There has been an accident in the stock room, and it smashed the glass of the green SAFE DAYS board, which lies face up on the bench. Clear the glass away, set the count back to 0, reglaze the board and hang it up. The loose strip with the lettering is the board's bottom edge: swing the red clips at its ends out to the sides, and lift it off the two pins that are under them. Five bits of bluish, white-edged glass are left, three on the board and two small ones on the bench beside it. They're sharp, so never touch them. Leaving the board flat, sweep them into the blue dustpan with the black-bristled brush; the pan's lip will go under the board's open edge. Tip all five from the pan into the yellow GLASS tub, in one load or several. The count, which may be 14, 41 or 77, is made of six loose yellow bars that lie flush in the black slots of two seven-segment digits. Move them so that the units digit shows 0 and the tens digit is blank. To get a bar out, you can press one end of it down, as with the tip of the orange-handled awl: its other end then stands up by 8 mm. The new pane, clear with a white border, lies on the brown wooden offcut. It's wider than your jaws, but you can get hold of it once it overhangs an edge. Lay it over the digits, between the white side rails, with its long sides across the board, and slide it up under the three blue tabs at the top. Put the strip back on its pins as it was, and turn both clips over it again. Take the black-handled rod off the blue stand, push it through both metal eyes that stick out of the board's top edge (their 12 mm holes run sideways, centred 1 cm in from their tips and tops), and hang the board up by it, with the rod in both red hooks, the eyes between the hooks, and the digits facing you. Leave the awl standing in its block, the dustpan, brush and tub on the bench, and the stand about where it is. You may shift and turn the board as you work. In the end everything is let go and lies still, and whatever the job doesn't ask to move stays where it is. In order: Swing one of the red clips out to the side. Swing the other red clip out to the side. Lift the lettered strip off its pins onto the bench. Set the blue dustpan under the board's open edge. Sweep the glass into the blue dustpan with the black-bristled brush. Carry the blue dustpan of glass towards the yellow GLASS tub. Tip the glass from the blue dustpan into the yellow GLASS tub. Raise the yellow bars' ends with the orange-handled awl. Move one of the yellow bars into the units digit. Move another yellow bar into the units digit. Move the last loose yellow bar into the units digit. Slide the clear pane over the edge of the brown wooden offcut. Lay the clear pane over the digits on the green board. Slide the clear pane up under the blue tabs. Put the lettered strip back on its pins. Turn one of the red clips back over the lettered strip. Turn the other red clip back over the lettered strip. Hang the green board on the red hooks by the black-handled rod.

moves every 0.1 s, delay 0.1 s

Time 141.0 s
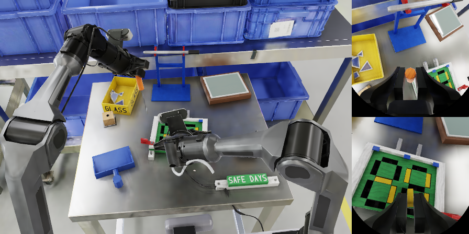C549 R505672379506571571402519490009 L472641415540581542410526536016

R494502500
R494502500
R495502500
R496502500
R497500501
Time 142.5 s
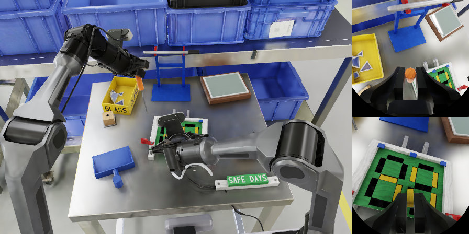C549 R503675379504570571403518487009 L472641415540581542410526536016

R496505499
R496504499
R496504499
R496503499
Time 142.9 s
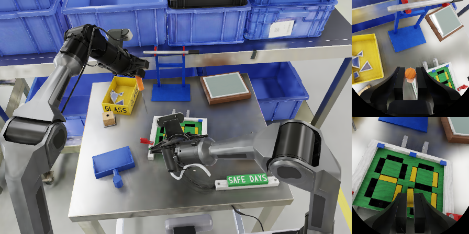C549 R503675380505570572402518489009 L472641415540581542410526536016

R499504500499504504492
R502504501500508508492
R502504501500508509492
R502505500500510511492
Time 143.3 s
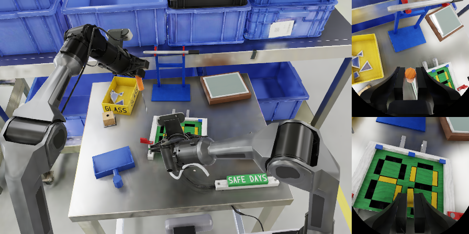C549 R503675380506570571401514494009 L472641415540581542410526536016

R502506500500512514492
R503506501500510511492
R503507501500507508492
R502505500500503503492
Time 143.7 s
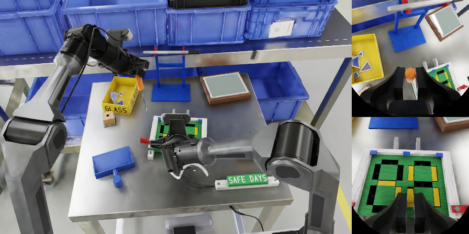C549 R503676380505570571400501506009 L472641415540581542410526536016

R502504500
R503504500
R502503500
R502503500
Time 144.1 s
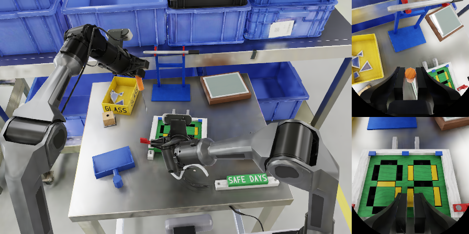C549 R503677380505570571400499507009 L472641415540581542410526536016

R502502500
R502501500
R502500500
hold
